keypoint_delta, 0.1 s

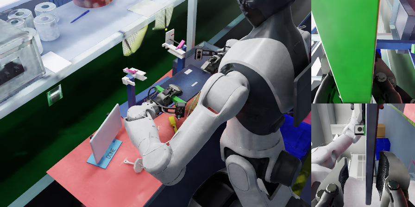R 222 850 1097, -72 0 -70, 0 100 0, 36. L 100 858 975, 72 -4 70, 3 100 3, 9. Camera 1140, 0 69 72, 100 0 0

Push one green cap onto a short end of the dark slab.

R509502511500504500499495501 L499499501499492499500509500
